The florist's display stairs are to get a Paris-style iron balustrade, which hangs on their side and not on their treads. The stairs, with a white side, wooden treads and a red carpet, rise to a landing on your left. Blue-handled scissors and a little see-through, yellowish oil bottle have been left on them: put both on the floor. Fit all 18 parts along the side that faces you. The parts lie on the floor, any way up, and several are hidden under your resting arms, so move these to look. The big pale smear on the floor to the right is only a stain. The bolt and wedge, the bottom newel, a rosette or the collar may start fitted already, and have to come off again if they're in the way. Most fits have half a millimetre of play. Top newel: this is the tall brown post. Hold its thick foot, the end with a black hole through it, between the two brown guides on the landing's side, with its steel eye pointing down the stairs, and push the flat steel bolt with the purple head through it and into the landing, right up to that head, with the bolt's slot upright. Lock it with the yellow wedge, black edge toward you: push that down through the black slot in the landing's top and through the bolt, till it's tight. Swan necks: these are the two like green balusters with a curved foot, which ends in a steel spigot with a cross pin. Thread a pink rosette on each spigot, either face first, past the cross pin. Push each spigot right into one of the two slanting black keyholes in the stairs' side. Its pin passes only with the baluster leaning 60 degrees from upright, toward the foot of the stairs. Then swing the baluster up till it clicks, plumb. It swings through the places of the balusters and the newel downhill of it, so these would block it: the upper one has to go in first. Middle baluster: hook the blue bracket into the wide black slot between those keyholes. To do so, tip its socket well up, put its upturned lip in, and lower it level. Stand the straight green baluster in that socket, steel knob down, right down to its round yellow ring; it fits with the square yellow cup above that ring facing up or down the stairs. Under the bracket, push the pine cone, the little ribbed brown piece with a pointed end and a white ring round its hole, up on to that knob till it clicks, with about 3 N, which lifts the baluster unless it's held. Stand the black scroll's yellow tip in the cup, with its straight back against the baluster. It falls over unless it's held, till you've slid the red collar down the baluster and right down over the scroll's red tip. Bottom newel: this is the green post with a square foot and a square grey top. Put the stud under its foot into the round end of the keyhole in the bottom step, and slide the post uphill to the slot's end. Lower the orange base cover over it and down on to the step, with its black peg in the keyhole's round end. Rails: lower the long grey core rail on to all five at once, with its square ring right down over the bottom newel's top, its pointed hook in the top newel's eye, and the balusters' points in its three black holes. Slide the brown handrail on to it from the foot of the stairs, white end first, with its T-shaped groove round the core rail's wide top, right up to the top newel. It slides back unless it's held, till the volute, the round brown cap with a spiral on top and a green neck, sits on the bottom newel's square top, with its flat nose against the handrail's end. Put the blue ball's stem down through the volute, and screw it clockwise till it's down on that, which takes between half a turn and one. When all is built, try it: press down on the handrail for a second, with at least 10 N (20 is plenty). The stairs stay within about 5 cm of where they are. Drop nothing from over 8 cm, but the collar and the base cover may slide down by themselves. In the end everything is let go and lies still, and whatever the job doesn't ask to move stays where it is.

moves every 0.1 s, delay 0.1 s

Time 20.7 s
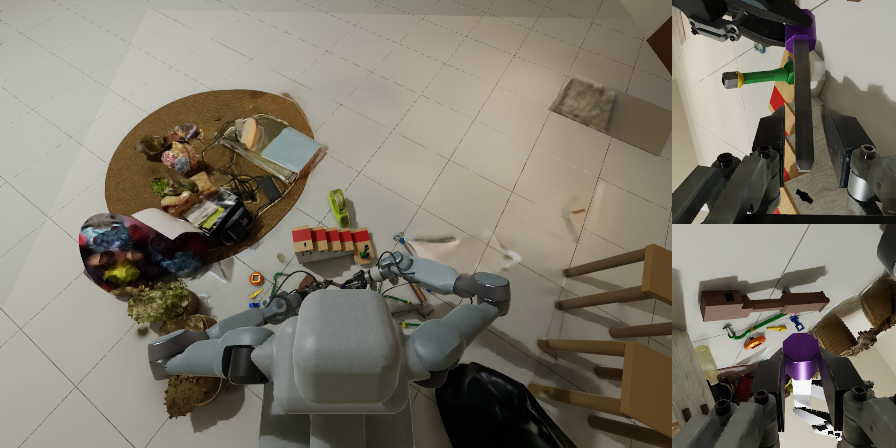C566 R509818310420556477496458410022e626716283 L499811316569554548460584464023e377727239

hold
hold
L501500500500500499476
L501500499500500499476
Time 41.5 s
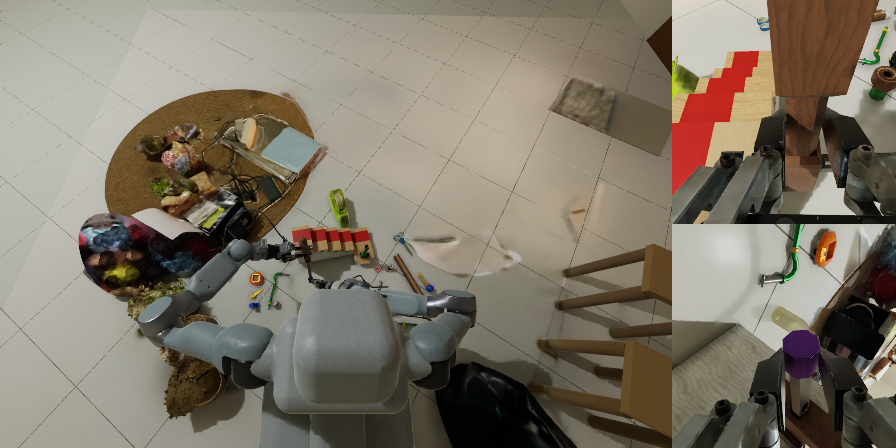C566 R472818318428561533432428485022e610742276 L471798347585550517519500402022e374716261

R499500506
R499501506
R499500506
R499500506
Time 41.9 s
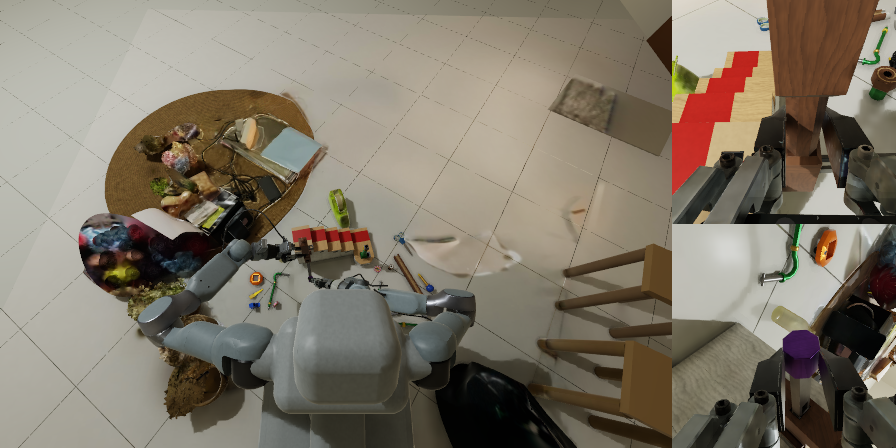C566 R472818320428562533432429485022e610742276 L471798347585551517519500402022e374716261

R499499505
R499499503
R499499502
R499500502
R499500502
R500499502
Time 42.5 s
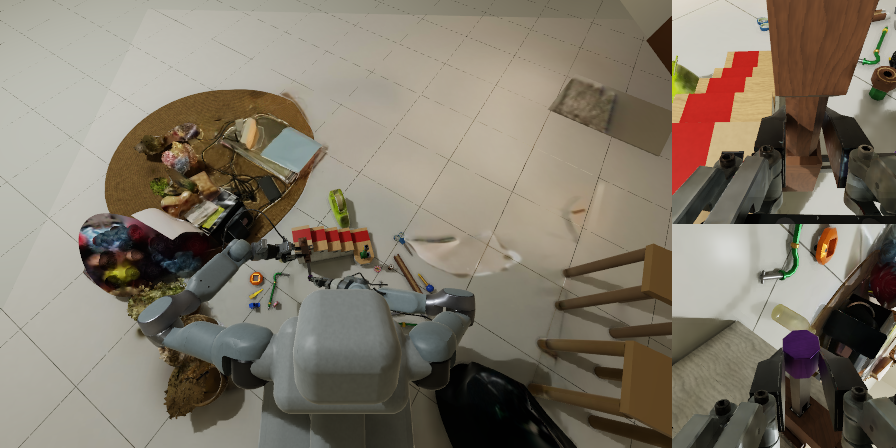C566 R472818321428562533432429485022e610742277 L471798347585551517519500402022e374716261

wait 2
R499500507
R498500512
R497500515
R497500515
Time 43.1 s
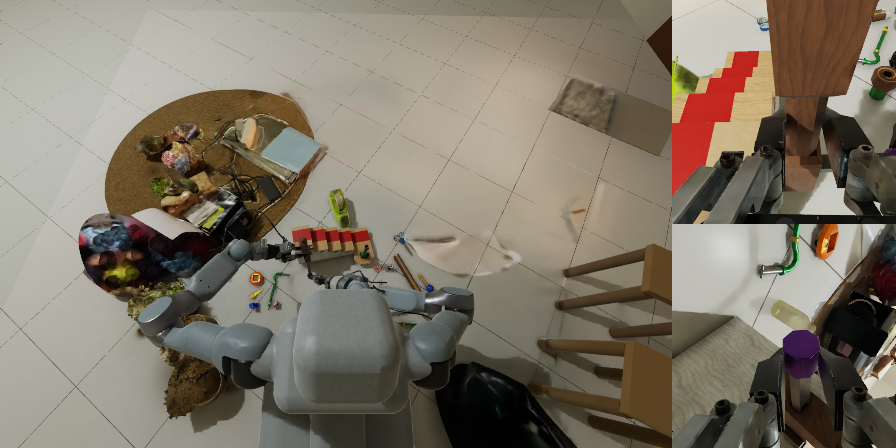C566 R471818324428562533432429485022e609742278 L471798347585551517519500402022e374716261

R497500514
R497499513
R498499511
R499499510
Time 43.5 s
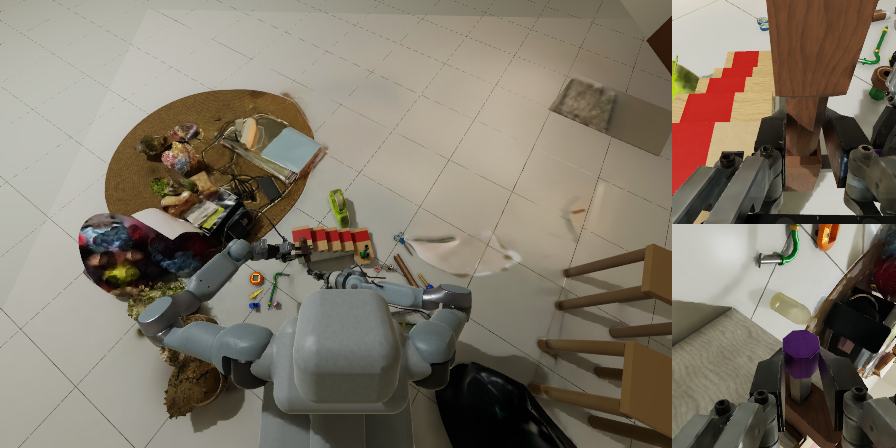C566 R470818329428562533432429485022e607742280 L471798347585551517519500402022e374716261

R499499510
R499499510
R499499507
R500498504
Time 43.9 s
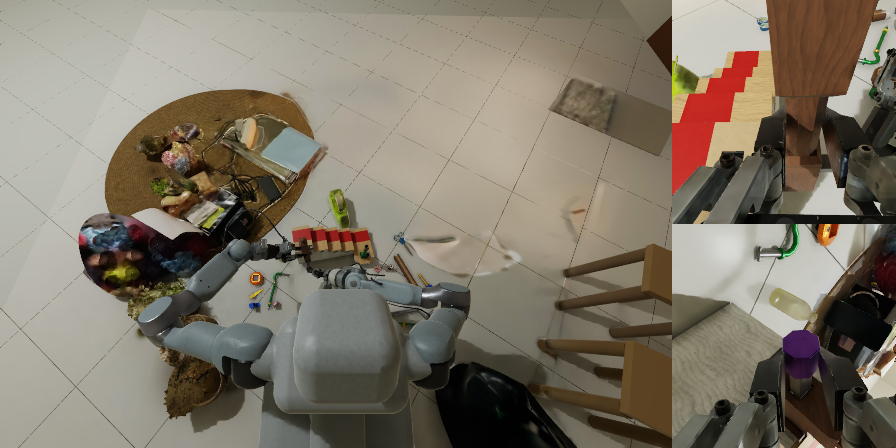C566 R470818331428562533432429485022e606742281 L471798347585551517519500402022e374716261

R500498504
R500499503
R500499503
R500498503
R500499503
R500499503
R500499502
R500499502
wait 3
R499499506
R498499512500499499490
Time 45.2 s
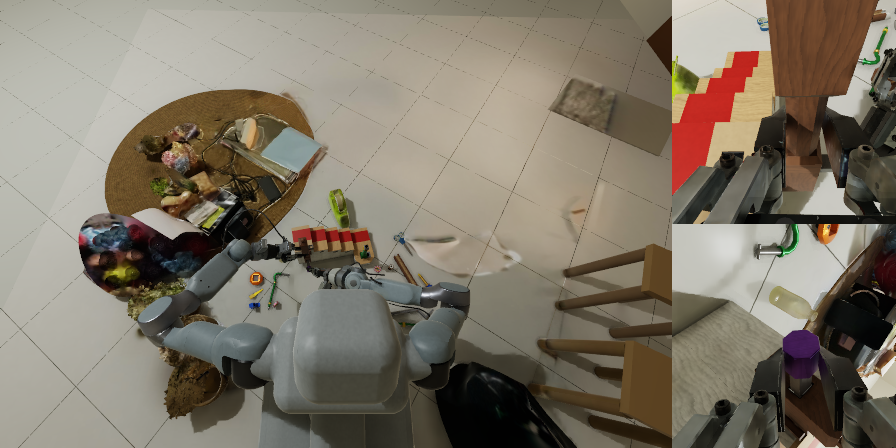C566 R469818332428562533432429485022e606742282 L471798347585550517519500402022e374716261

R498499514
R497499515
R497499514499500500490
R498499512
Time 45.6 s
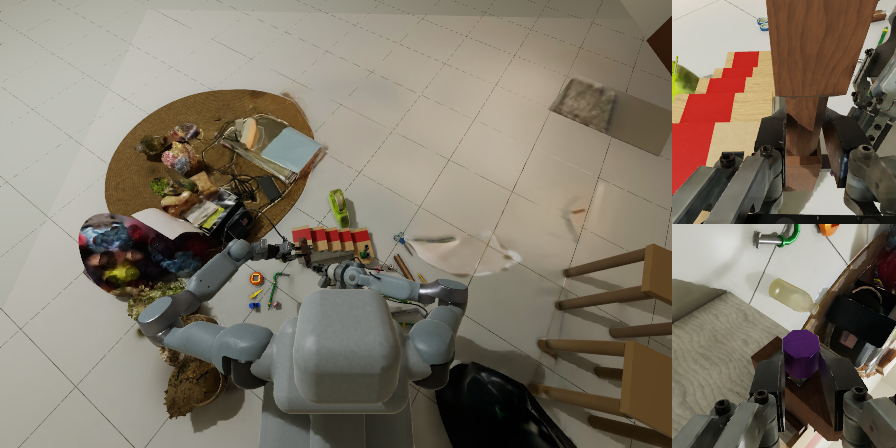C566 R468818337429563531431429485022e604742285 L471798347585550517519500402022e374716261

R499499510
R499499508
R500498505
R500498503
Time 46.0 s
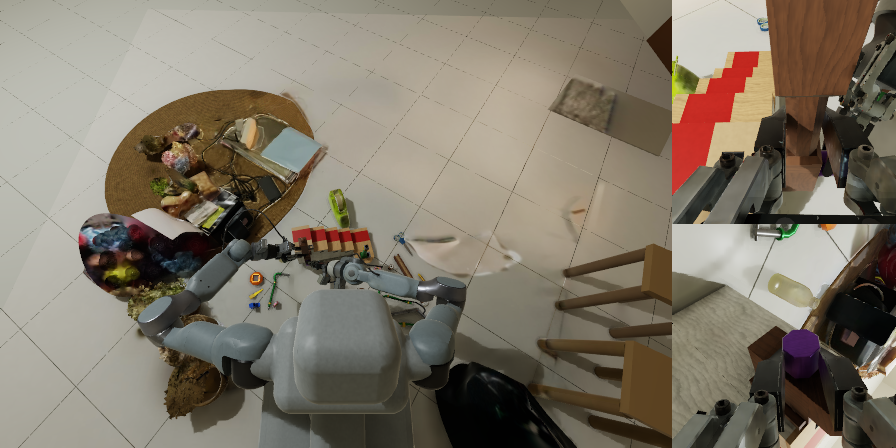C566 R468818339429563531431429485022e603742286 L471797347585550517519500402022e374716261

R500499503
R500499503
R500499503
R500499503
R500499503
R500499503
R500499503
R500499503
R500498503
R500499503
R500499503
R500499503501500500514 L500500500500500500514
R500499503501500500513 L500500500500500500513
R500499502500500500511 L500500500500500500511
R502502500 L501499499
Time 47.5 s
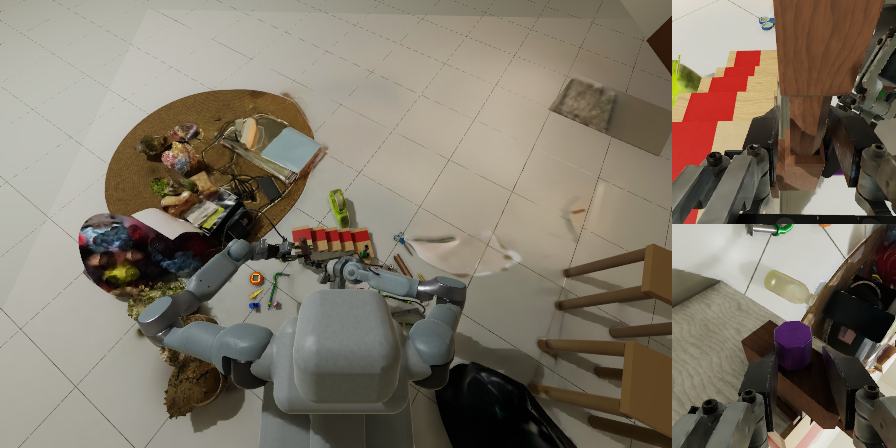C566 R467817340428562531432428485033e603741286 L471798348584551517520501402033e374715261

R503503500 L501499499
R503503500
R502503500
R509497496 L493495497
R516491492 L484490496
R519487488 L478488496
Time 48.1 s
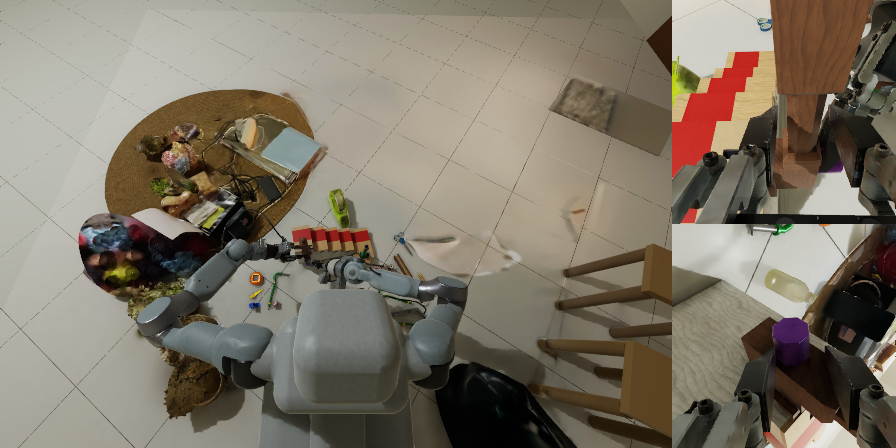C566 R471815341429562533431429485034e605740285 L468795347585551517519501402034e373714260

R515487482 L480489495
R507494484 L489494496
R500500488 L497499498
R498503489 L501500498
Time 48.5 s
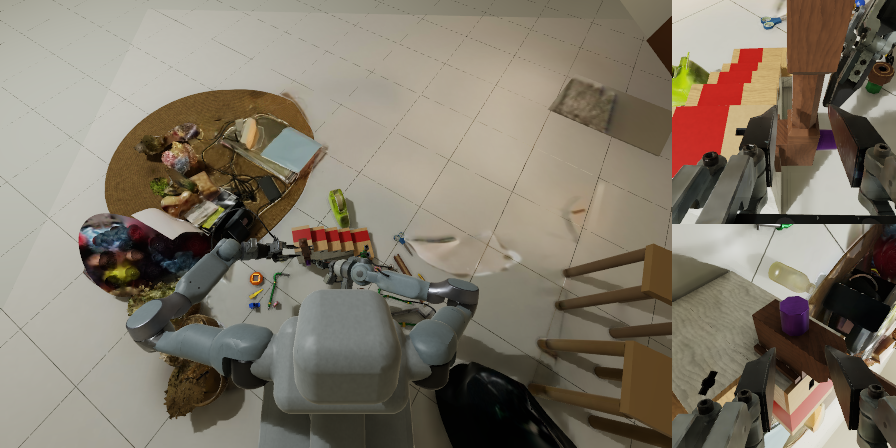C566 R475810339429562533431429484034e611737283 L462792346584551517519501402034e371710258

R499504490
R499504490
R499504490
R499504491
R500503495
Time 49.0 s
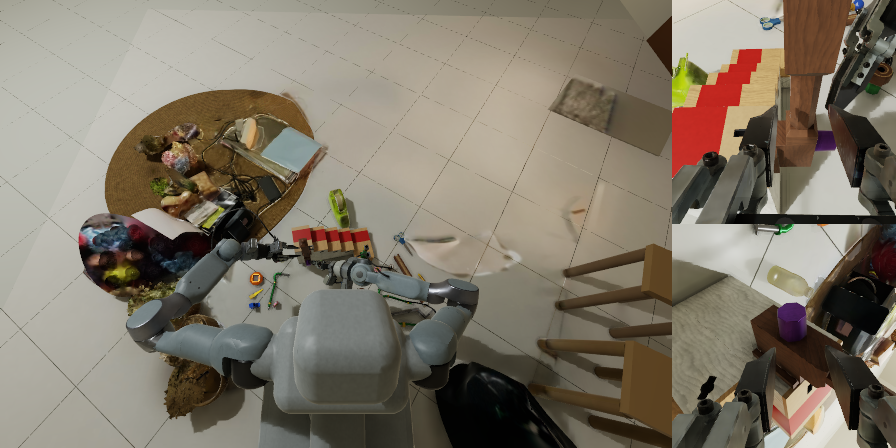C566 R475811337428562532431429485034e611737283 L463792346585551517519501402034e371710258

R500501497
hold
hold
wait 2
L479518488497497507511
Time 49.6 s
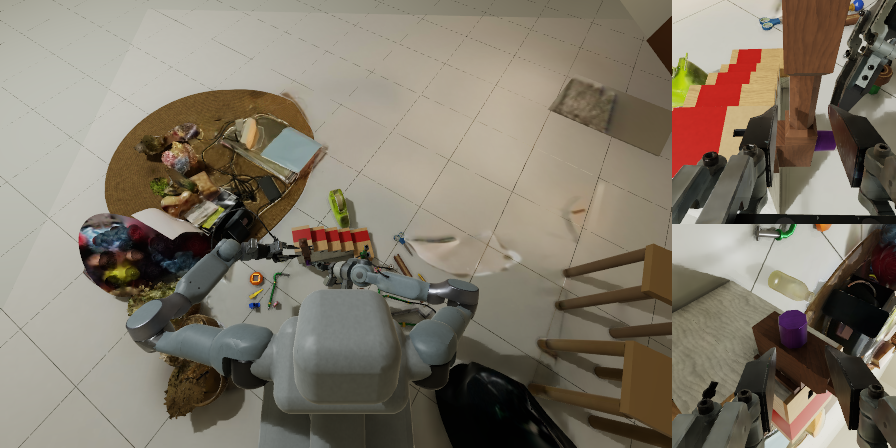C566 R475811336428562531431429485034e611737283 L463792346585551517519501402034e370708256

L459535476494494514511
L450543468493493517507
L453541468493493516500
L453541468492493516500
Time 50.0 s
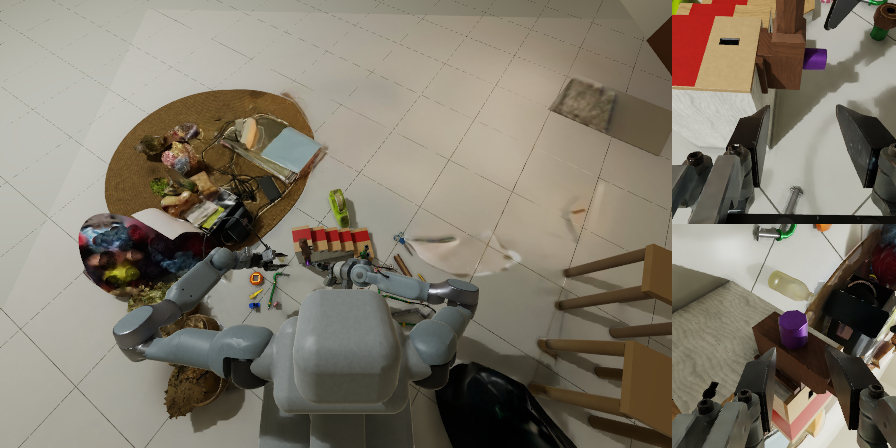C566 R475811336428562531431429485034e611737283 L443808336569569520529498404044e368701251

L452542468493493516500
L452542468493493516500
L451542467492492516500
L452541469493492516500
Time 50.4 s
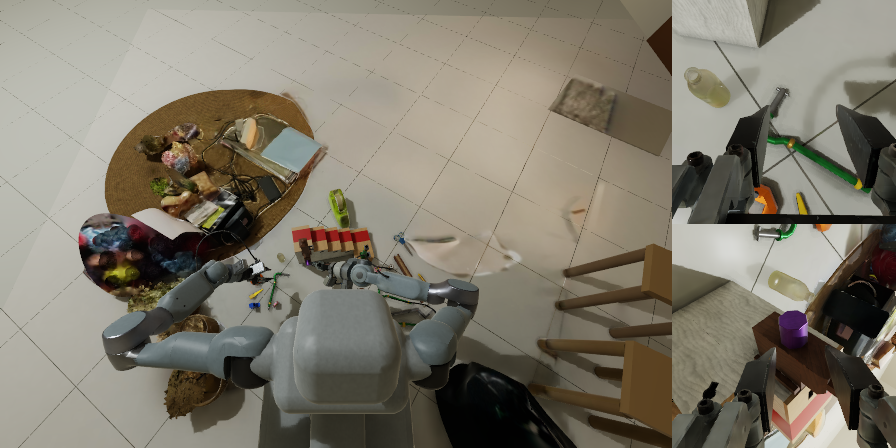C566 R475811336428562531431429485034e611737283 L422825324549585519541497409044e366696248

L451541468493493516500
L450541468493493516500
L449542469493493516500
L457537472493494514500
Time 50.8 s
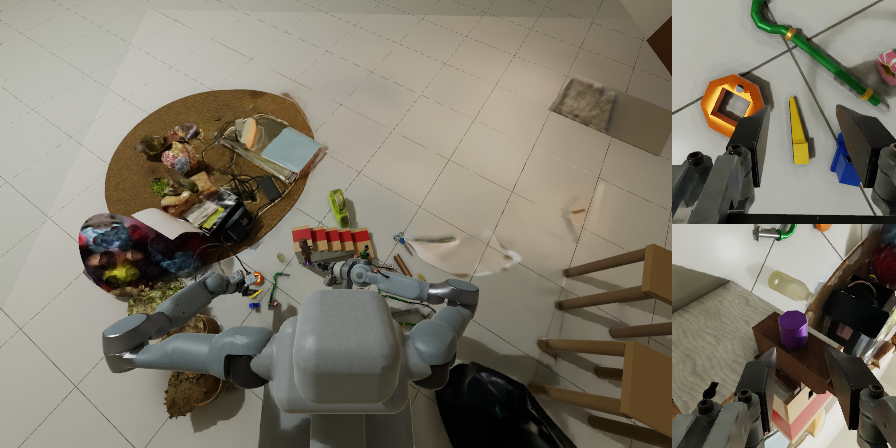C566 R475811336428562531431429485034e611737283 L401841312525596515550500414044e366697247

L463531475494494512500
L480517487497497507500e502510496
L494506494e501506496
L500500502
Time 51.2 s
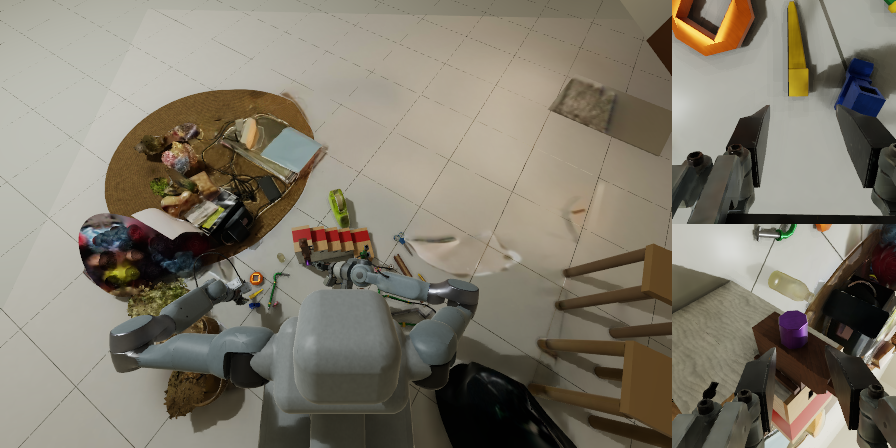C566 R475811336428562531431429485034e611737283 L392849306514598511554501416044e367700247

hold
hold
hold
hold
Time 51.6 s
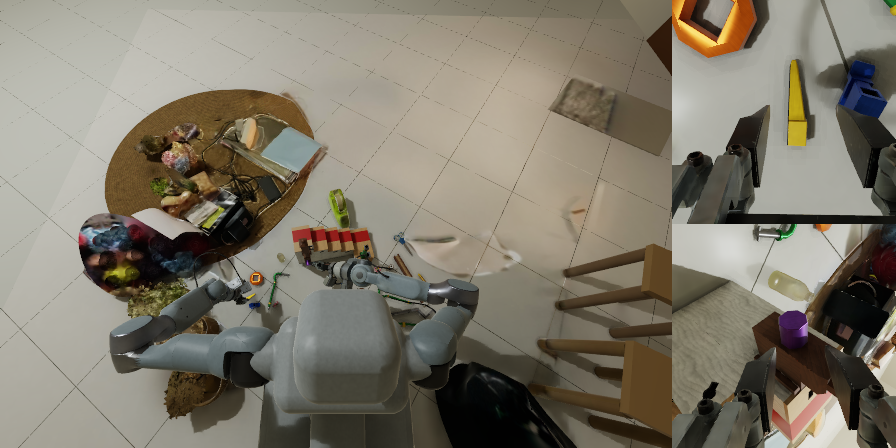C566 R475811336428562531431429485034e611737283 L392849306514598511554502416044e367700246

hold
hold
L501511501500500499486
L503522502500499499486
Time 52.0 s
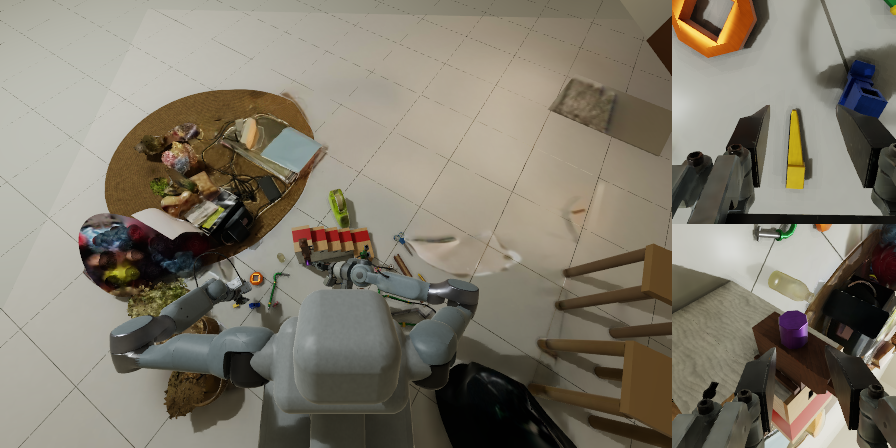C566 R475811336428562531431429485034e611737283 L392850306514598511554501416040e367703247

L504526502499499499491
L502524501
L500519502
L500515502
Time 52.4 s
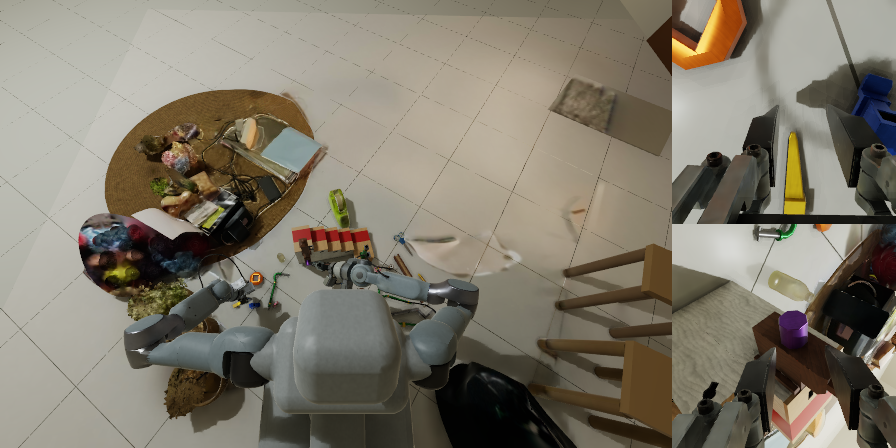C566 R475811336428562531431429485034e611737283 L394860307515598510555500417031e370710248

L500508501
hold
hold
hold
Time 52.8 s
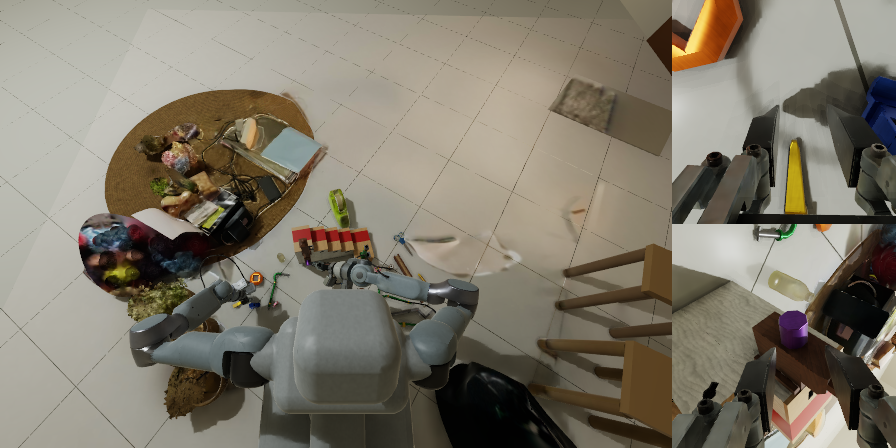C566 R475811336428562531431429485034e611737283 L394862307515598510555500417031e371712249

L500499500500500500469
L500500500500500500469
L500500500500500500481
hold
